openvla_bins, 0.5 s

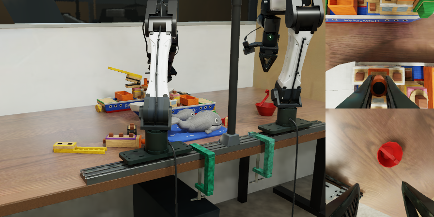R 411 -164 1344, 1 91 42, 29 -40 87, 54. L -20 -93 1412, -24 72 65, 88 -12 46, 17. Camera 379, 0 -97 -24

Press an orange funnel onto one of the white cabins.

128 128 128 128 128 128 143 128 133 129 128 129 128 9
